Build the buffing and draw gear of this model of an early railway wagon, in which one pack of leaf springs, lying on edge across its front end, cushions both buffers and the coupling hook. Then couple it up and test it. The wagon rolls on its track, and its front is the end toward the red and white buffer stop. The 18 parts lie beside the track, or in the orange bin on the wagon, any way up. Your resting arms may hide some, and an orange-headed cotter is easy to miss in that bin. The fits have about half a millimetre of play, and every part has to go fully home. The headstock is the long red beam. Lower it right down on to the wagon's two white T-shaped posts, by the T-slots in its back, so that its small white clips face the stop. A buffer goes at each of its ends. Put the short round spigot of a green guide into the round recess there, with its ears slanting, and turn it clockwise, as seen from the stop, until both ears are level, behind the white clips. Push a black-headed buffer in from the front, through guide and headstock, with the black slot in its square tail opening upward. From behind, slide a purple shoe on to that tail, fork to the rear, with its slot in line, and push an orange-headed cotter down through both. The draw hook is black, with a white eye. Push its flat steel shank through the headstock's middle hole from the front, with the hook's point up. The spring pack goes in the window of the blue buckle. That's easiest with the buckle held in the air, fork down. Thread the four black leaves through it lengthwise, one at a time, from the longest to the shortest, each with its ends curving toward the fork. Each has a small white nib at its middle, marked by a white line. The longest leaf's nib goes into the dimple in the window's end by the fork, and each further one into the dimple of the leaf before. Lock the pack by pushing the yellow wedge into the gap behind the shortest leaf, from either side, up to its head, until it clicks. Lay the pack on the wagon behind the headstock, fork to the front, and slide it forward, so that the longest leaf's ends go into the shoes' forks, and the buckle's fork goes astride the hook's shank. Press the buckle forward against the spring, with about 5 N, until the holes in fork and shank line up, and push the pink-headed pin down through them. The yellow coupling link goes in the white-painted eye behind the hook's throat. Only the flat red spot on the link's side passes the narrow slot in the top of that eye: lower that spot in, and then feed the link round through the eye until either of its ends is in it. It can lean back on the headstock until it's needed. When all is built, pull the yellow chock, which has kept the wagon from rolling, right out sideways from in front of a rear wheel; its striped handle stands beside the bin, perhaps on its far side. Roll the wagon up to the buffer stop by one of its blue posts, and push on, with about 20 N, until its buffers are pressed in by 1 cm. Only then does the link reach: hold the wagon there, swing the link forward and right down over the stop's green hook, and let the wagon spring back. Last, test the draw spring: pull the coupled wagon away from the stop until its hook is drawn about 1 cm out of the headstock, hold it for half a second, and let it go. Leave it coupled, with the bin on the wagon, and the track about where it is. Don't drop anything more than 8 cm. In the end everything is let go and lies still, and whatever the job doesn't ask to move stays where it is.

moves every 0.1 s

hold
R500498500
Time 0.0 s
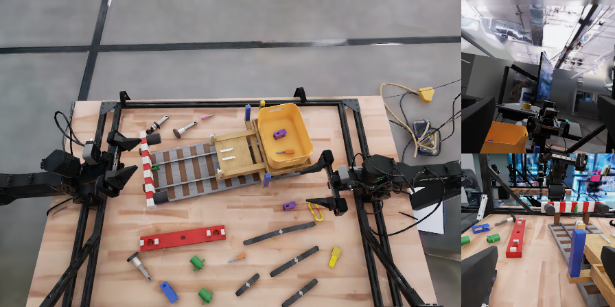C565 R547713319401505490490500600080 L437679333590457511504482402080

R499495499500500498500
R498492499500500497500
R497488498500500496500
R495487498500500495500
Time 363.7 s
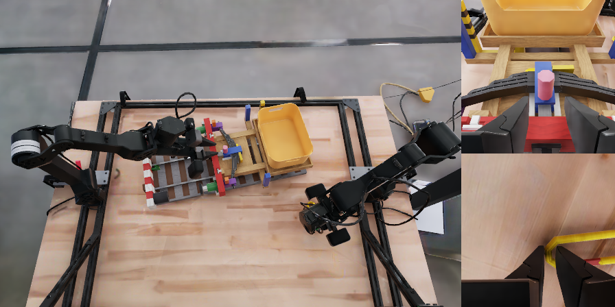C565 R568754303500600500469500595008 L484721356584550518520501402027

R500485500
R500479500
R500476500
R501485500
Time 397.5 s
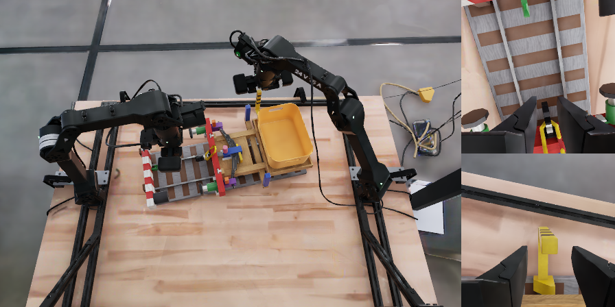C565 R521719408495597525598500519033 L454712349500600505498495600015

L498504499498495499500
L499503500498495499500
L498503499498494500500
L498504499498494500500
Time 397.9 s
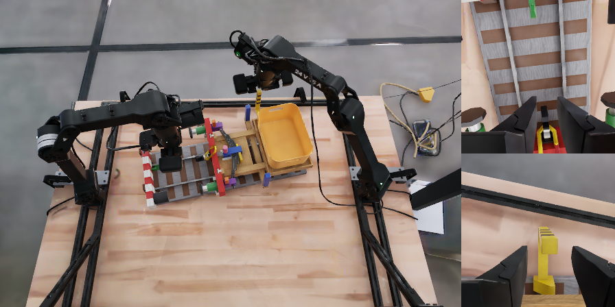C565 R521719408495597525598500519033 L453713349500600503490497599015

L498504499498494500500
L499504499498495499500
L499504499498494499500
L498504500499495500500
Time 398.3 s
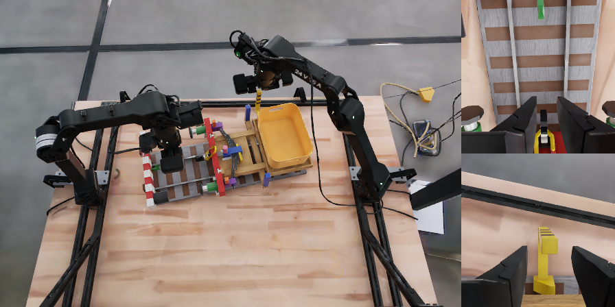C565 R521719408495597525598500519033 L453715349501600500483500598015

L499502500
hold
hold
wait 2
R496494488500494499500
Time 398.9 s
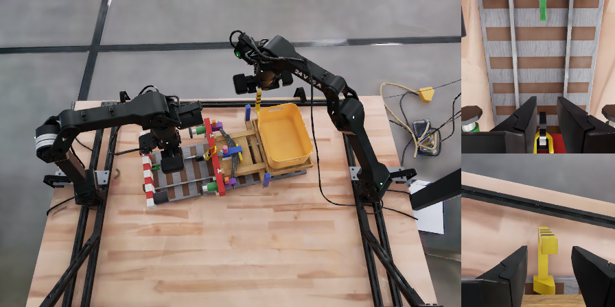C565 R520719408495597525598500520033 L453715349501600500481500598015

R491487477499487499500
R489486469499483498500
R491487469499483498500
R492490467499482498500
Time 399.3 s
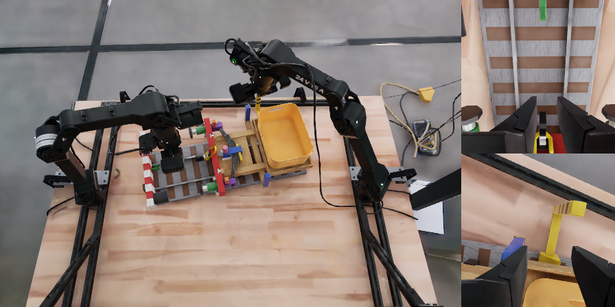C565 R517714396492597522591498540033 L453715349501600500481500598015

R493491467498482498500
R494493466498482498500
R494494466499482498500
R496495465499481498500
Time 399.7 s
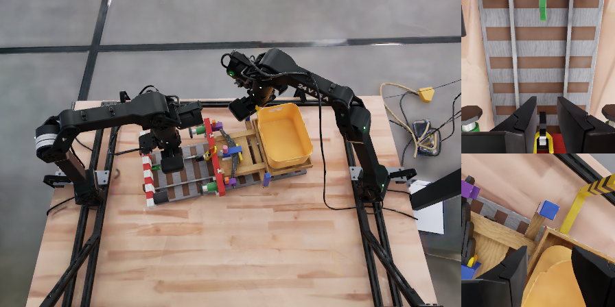C565 R514711383490598518578497562033 L453715349501600500481500598015

R497495465499481498500
R498496465499481498500
R499497465499481499500
R501499465499480499500
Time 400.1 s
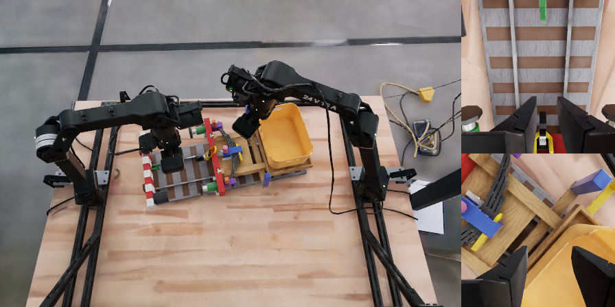C565 R514709369488598513559497580033 L453715349501600500481500598015

R502500465499480498500
R504500465499480498500
R505500465499480499500
R506502466499480499500
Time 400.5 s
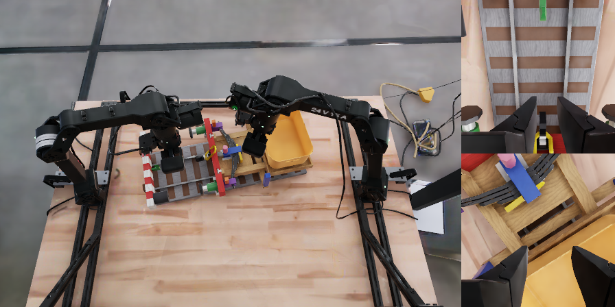C565 R516709355486599508535497594033 L453715349501600500481500598015

R507503466499481498500
R508504467499481498500
R509505467499480499500
R510507471499481500500
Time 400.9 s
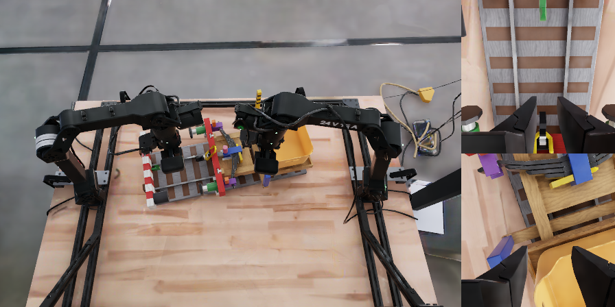C565 R519710342487599503509498600033 L453715349501600500481500598015

R509507476499484500500
R508506481500488499500
R504503489500493499500
R503504491500495500500
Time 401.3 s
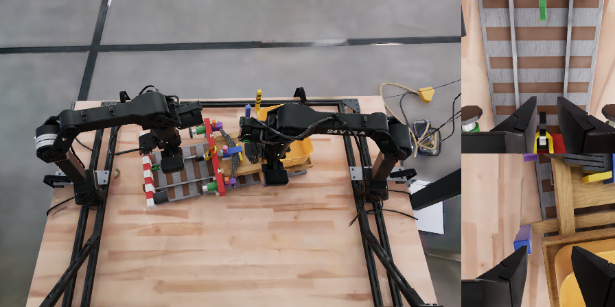C565 R522712336487599501494499600033 L453715349501600500481500598015

R504505491500494500500
R504505491500494500500
R503503492499495500500
R503503494499496500500
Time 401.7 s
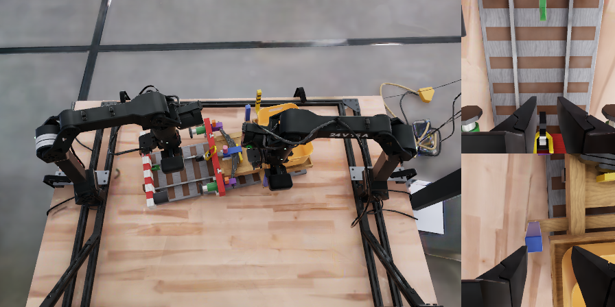C565 R523714332487599499488499599033 L453715349501600500481500598015

R502502495500497500500
R502502495500497500500
R502502496500497500500
R502502495500497499500
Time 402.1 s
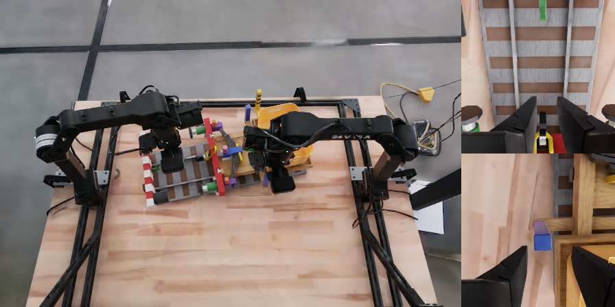C565 R524715331487599499484499599033 L453715349501600500481500598015

R502502496500497499500
R501501498
hold
hold
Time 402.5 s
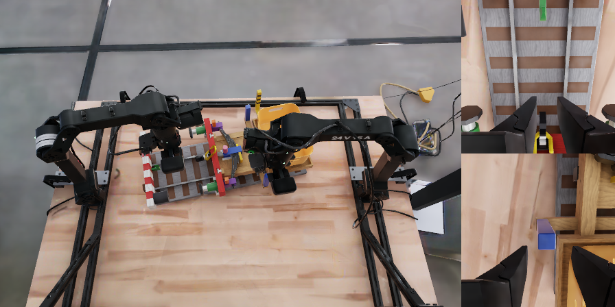C565 R525715330488599498481499598033 L453715349501600500481500598015

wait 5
R499508499500500501505
R498515499500500500505
R498516499
R498512499
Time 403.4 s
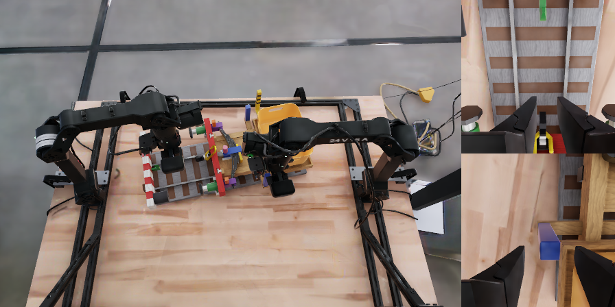C565 R524720330488599498481499598037 L453715349501600500481500598015

R499507500
R499506500
R499506500
R499507500
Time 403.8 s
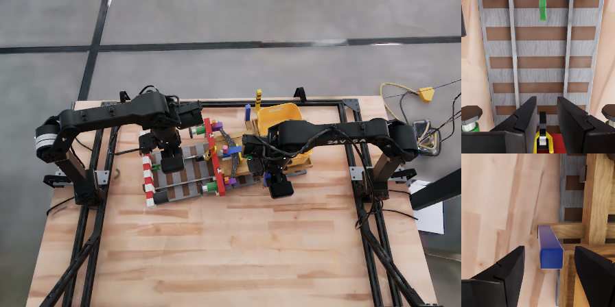C565 R524722330487599498481499598037 L453715349501600500481500598015

R499506500
R500506500
R500504500
R500504500
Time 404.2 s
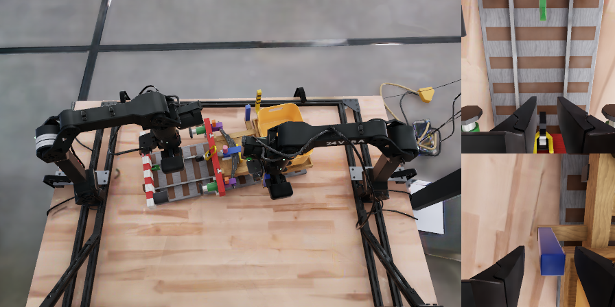C565 R524724330488599498481500598037 L453715349501600500481500598015

R499504500
R499504500
R500502500
hold
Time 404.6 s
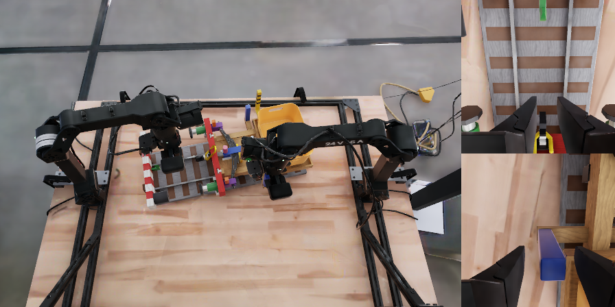C565 R523725330488599498481500598037 L453715349501600500481500598015

hold
R500500500500501500462
R500501499500501500462
R500500499500500500475
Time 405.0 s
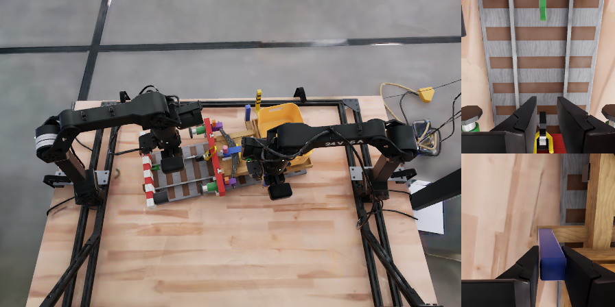C565 R523725330488599498481499598016 L453715349501600500481500598015

R500500500500500500485
R500500500500500500485
R500500500500500500485
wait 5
R486499497
R472499494
R464499493
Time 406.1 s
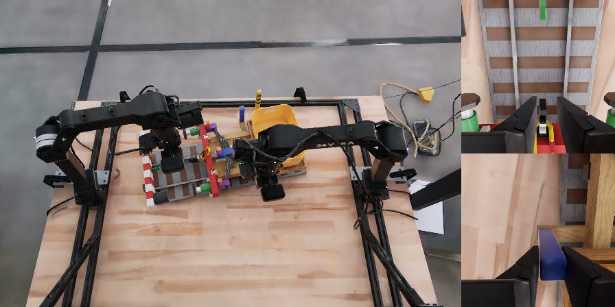C565 R517725328488599498481499598016 L453715349501600500481500598015

R464499493
R466498493
R471499494
R478499495
